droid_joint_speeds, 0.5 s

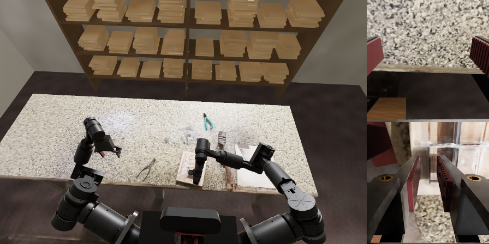R joints -36 85 46 -95 50 110 5, 284 -49 38, 0 0 -100, 98 -19 0, 19. L joints 51 71 -96 -112 -48 143 -50, 366 480 151, -3 2 -100, 4 -100 -2, 86. Camera -91 16 1249, 56 3 -83, 6 -100 0

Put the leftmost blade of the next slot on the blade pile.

[0.00, 0.00, 0.00, 0.00, -0.01, 0.00, 0.00, 1.00, 0.00, 0.00, 0.00, 0.00, 0.00, 0.00, 0.00, 0.00]
